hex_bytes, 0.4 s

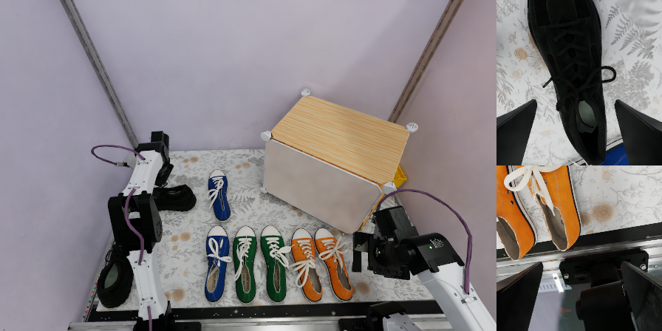R 341 724 246, 2 94 33, 99 4 -16, 86. L -348 767 573, -50 85 19, 22 -8 97, 86. Camera 894, 0 75 66, 100 0 0

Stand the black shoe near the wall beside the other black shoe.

8008008008008008000017E583681583F8257A2001
